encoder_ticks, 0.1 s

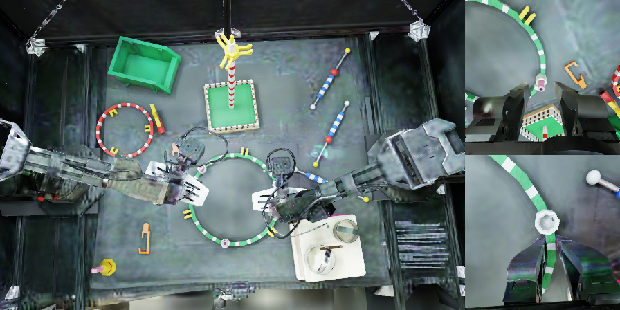R joints 18 18 23 -17 55 119, -68 -120 21, 25 -6 -97, 1 -100 6, 10. L joints -15 -2 24 17 63 -82, -34 128 125, 22 -15 -96, 49 87 -2, 30. Camera -165 19 1052, 21 -1 -98, -4 -100 0
2248,2256,2307,1854,2673,3403,10,1882,2026,2324,2236,2761,1110,30

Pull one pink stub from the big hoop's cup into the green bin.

2251,2266,2310,1854,2669,3402,0,1882,2026,2324,2236,2761,1110,30
